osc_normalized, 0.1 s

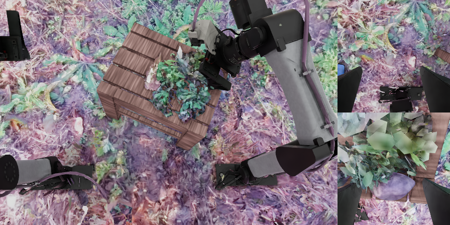R 270 -158 231, 9 49 -87, 95 -31 -8, 87. L 278 354 308, 49 0 -87, 1 -100 1, 87. Camera -19 10 850, 27 -6 -96, -2 -100 6

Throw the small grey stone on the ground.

[0.000, 0.000, 0.000, 0.003, 0.008, 0.003, -0.90, 0.000, 0.000, 0.000, 0.000, 0.000, 0.000, -1.00]
